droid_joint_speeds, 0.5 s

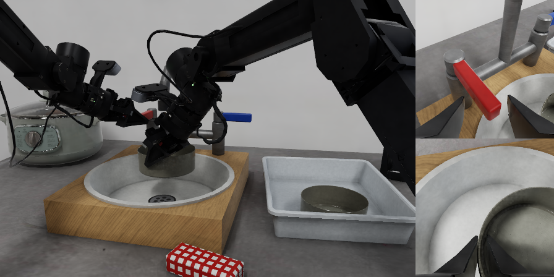R joints 44 131 116 -40 -20 -28, 378 139 100, 12 61 -79, 98 -22 -2, 8. L joints 2 105 71 4 35 19, 510 212 150, 70 -56 -45, -62 -78 1, 40. Camera -215 -75 311, 95 17 -26, 18 -98 0

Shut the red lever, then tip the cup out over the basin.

[0.00, 0.00, 0.00, 0.00, 0.00, 0.00, 1.00, 0.00, 0.05, 0.07, -0.02, 0.00, 0.00, 0.54]
